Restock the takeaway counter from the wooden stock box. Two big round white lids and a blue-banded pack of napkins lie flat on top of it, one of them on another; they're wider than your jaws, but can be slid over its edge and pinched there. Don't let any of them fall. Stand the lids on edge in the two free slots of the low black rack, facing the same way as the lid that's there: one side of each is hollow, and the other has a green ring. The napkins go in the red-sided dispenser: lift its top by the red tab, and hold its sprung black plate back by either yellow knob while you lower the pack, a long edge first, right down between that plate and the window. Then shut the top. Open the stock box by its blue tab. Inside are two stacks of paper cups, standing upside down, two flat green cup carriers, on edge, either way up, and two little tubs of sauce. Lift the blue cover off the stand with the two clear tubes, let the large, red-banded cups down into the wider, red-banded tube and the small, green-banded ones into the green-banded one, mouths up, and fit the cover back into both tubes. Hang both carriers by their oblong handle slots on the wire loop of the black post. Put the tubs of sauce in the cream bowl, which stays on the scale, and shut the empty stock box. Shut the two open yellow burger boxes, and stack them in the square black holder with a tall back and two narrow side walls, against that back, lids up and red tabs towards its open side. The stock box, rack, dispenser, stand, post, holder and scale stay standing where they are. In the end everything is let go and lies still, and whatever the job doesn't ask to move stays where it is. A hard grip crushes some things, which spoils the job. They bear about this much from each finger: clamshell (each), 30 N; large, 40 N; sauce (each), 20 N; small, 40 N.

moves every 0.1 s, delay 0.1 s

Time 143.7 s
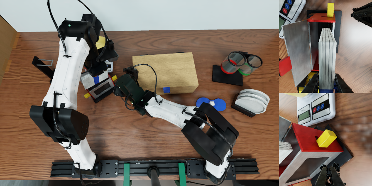C570 R470679328447560560577564504000 L454652328492600504559508419014

R498506519503505501500
R500499515503505501500
R502496512504504500500
R503495511504504500500
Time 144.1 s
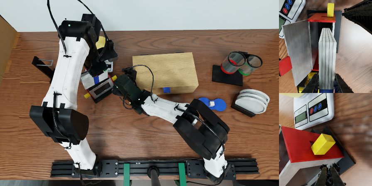C570 R468682331447559561576565502000 L454652328492600504559508420014

R503495511503504500500
R504496510503504500500
R504495510503504500500
R503495509503503500500
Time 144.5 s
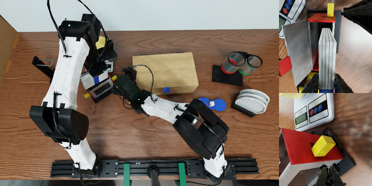C570 R468682331448559562576565502000 L454652328492600504559508420014

R503496507502502500500
R502497505
R501499502
hold
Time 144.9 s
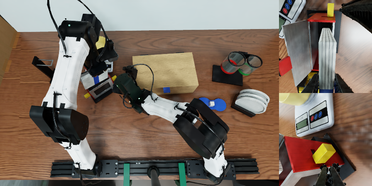C570 R469681333449558564576565502000 L454652328492600504559508420014

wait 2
R498501501
R497502503
R495503506
R495504508500500499500
R495504508
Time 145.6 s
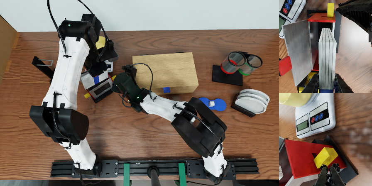C570 R468681335449557565576565502000 L454652328492600504559508420014

R495503507
R496504506
R496504506
R497504506
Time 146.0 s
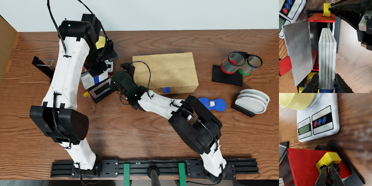C570 R465681338450556565575566502000 L454652328492600504559508420014

R497505506
R498505504
R498505503
R499505502
